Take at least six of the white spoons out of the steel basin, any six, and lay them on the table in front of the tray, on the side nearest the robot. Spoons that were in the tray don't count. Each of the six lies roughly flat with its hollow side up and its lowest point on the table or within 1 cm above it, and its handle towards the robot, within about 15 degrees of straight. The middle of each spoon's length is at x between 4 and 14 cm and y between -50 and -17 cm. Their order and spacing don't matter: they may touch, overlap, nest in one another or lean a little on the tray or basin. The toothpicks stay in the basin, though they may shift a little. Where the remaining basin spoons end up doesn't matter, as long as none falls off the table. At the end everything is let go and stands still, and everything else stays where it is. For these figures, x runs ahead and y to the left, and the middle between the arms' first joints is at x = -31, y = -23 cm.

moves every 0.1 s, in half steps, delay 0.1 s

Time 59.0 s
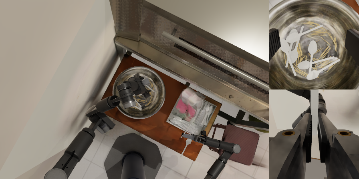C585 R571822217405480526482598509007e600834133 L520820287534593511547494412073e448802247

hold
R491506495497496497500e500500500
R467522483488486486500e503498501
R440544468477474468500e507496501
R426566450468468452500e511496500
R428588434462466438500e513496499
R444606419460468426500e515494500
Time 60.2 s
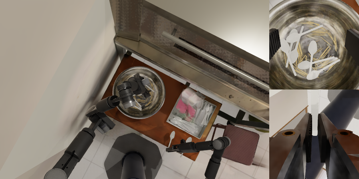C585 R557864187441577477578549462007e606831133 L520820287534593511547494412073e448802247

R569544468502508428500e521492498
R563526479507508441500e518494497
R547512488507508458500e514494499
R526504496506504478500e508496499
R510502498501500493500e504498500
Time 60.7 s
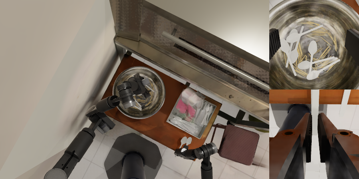C585 R572873180488597480589502454007e611830133 L520820287534593511547494412073e448802247

hold
hold
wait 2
R501506502
R502510506
R505518507
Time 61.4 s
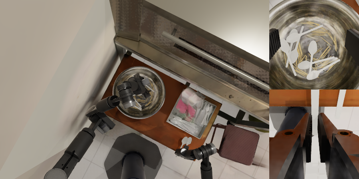C585 R573874180490598481589500454007e611830133 L520820287534593511547494412073e448802247

R506524509
R504516505
R503514501
R503520501
R502518499e513498495
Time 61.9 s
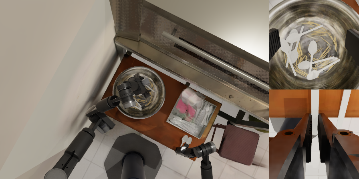C585 R574878182490598481589500454007e612830132 L520820287534593511547494412073e448802247

R500512500e514496497
R504504500499500498512
R502500499500500500512
R500494500500500500509
R501490502
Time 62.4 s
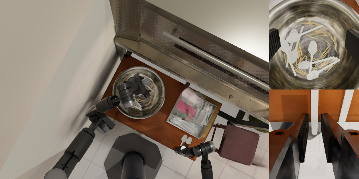C585 R575881182490598480589499454016e614830132 L520820287534593511547494412073e448802247

R500480506502500499540
R502474506502500499540
R501484504500500500540
R502482506501500502527
R502474506501500502516e512486514
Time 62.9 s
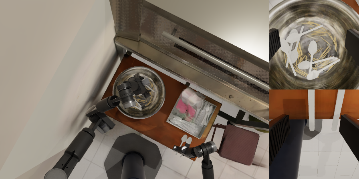C585 R576877182491598481589499454063e614828133 L520820287534593511547494412073e448802247

R501482504500500500507e512486513
R504482505
R502476506
R500482506
R500488504
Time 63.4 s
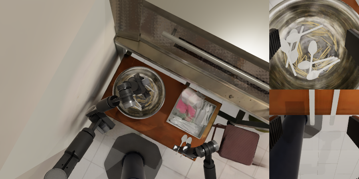C585 R576871183491598480589499454072e616826136 L520820287534593511547494412073e448802247

R501488504
R501492502
hold
hold
hold
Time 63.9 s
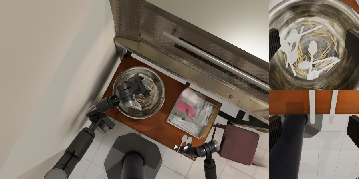C585 R577869184491598481589499454072e618823137 L520820287534593511547494412073e448802247

R549486504e530486501
R653450512497500499500e596454498
R730412514e641424491
R691414510504504499500e617430486
R590458503504506499500e554466489
R523492499
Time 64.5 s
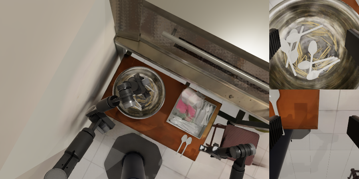C585 R613854186490598481589500454072e638813136 L520820287534593511547494412073e448801247

hold
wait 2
L498508505497496503500e503498501
L494532522493490509500e506496500
L483564539489482515500e508496499
L471590546485476521500e508496499
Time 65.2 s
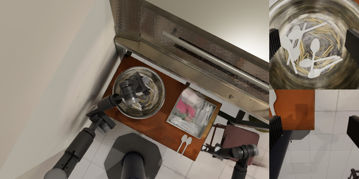C585 R614853186490598481589500454072e639812136 L518825290528595510552494415073e449801247

L458604547485474527500e511494500
L449608540486474529500e513492499
L446598526487478527500e512494497
L450578516489484522500e510494498
L466548507493490514500e506494500
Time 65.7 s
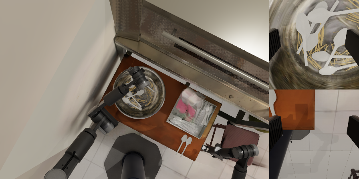C585 R614853186490598481589500454072e639812136 L506850301504600502570499429073e452800247

L488518503496496506500e504496500
hold
hold
hold
hold
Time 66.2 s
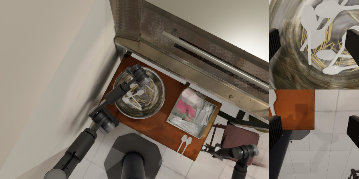C585 R614853186490598481589500454072e639812136 L503855302499600500573500431073e452799247

L493506494501500502460
L487512490501500504460
L484516487501500504460
L483518485501500504471
L483518483501500504490
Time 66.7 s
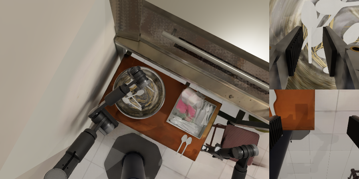C585 R614853186490598481589500454072e639812136 L501856300498600501573502431020e451802246

L483516485501500504500
L484518487501500504500e480518497
L483518485502500506500e478518498
L478518487502500506500
L482518488501500504500
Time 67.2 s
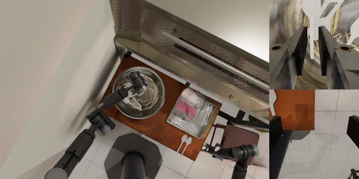C585 R614853186490598481589500454072e639812136 L497860296494600503573506432013e448807244

L483518485501500504500
L483518485501500504500
L481518486502500506500
L481516486
L484518487501500504500
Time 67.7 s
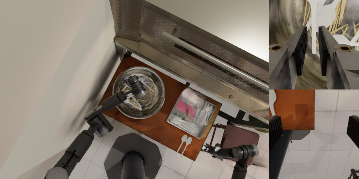C585 R614853186490598481589500454072e639812136 L493864292490599505572510432013e445813241

L484522487
L485522484501500504500
L487516490
L493520492
L491526495
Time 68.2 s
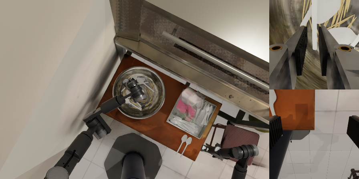C585 R614853186490598481589500454072e639812136 L489869289488599506572513432013e442817239

L491526493
L491526493
L493528494
L494518496
L497516497
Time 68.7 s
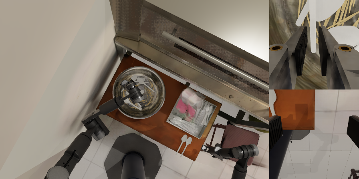C585 R614853186490598481589500454072e639812136 L487875288488599506572513432013e439820236

L500518500
L498514501
L497510499
L499506498498500501494
L500502500498500501494
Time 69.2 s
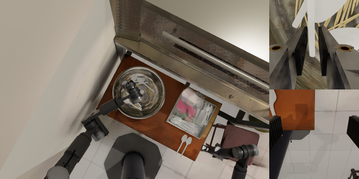C585 R614853186490598481589500454072e639812136 L487879288487599506572513432012e439821235

hold
hold
hold
hold
hold
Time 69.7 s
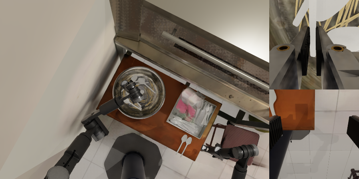C585 R614853186490598481589500454072e639812136 L487879288487599505572513432006e439821236

hold
L500494500
L500488500
L502482499
L502474499
L502482499
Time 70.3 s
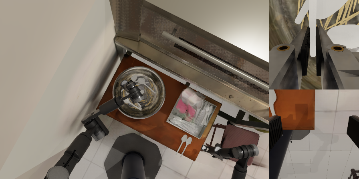C585 R614853186490598481589500454072e639812136 L486877288486599505572513432006e439821236

L504482499
L502476499
L503482501
L504480499
L503474497
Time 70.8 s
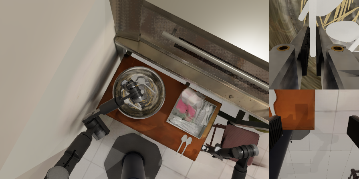C585 R614853186490598481589500454072e639812136 L487871287486599505572514432007e440819237

L504482500
L503482501
L501476497
L502482499
L503488501
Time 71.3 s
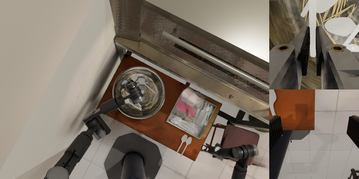C585 R614853186490598481589500454072e639812136 L487866287486599505572514432007e442817238

L502488499
L502492499
hold
hold
hold
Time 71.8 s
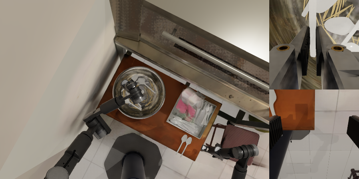C585 R614853186490598481589500454072e639812136 L487864287487599505572514432007e443816239

L509498494e502500499
L528490478499498498500e513496499
L554482457499498496500e525492497
L575472435498498494500e537488496
L590462417498496494500e547482494
L595456404498496494500e557478492
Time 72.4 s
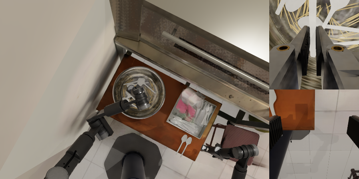C585 R614853186490598481589500454072e639812136 L500860276490599503575510435007e448814238

L593450392499498496500e560474489
L585448384499498498500e564470487
L574448384500498500500e563468486
L559448390503498501500e561468484
L545452398505500502500e555468482
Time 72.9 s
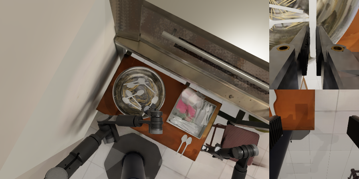C585 R614853186490598481589500454072e639812136 L521847246491600501579508439007e463807235

L535458409505500502500e547472483
L522466426e539476484
L513474447503502501500e528482489
L508486471e519486493
L504494490e507494497
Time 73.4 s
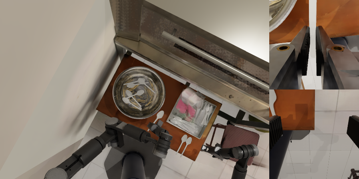C585 R614853186490598481589500454072e639812136 L528838227489599504580511440007e474802232

hold
hold
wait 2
L501518493500498500500e498516490
L507566475499492496500e487556467
L512616448496486491500e471602434
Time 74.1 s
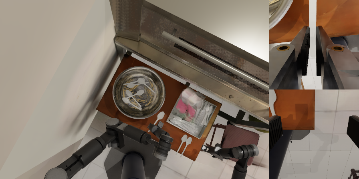C585 R614853186490598481589500454072e639812136 L529840225490599505580511442007e473804229

L506644424493482488500e458624407
L499642410491484488500e451620393
L492616415493486492500e455596399
L491572439494492496500e470558430
L492530469e487524468
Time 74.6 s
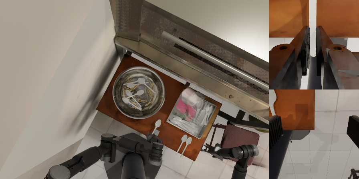C585 R614853186490598481589500454072e639812136 L530871208499600501589501454007e464829208

L496506491
hold
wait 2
L503506503
L504512505
L501518508
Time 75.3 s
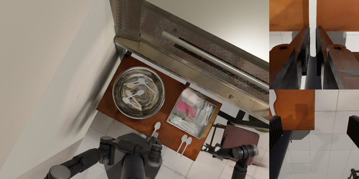C585 R614853186490598481589500454072e639812136 L530874206500600500589500454007e462832205

L502524510
L501518508
L500516504
L501520504
L499518503e493500509
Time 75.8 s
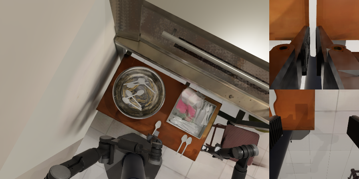C585 R614853186490598481589500454072e639812136 L532878207500600500589500454007e461832206

L498512501e495500509
L497504503501500502513
L498500501501500502513
L500494500500500500509
L500490500
